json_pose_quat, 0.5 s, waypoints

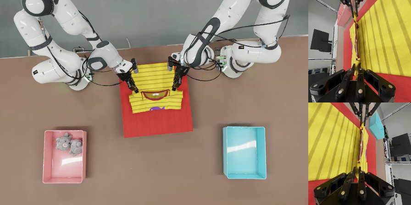R 123 -134 150, 63 40 -66, 68 11 72, 12. L 126 100 148, 67 -35 -65, -67 7 -73, 11. Camera 336 -38 1519, -9 1 -100, 8 100 0
{"right": {"position": [0.123, -0.134, 0.150], "rotation": [0.145, 0.546, 0.730, 0.385], "gripper": 0.012}, "left": {"position": [0.126, 0.100, 0.148], "rotation": [0.170, -0.565, 0.712, -0.381], "gripper": 0.011}}

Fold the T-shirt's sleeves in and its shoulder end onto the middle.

{"right": {"position": [0.114, -0.124, 0.168], "rotation": [0.125, 0.560, 0.734, 0.364], "gripper": 0.036}, "left": {"position": [0.113, 0.083, 0.166], "rotation": [0.135, -0.572, 0.723, -0.363], "gripper": 0.036}}
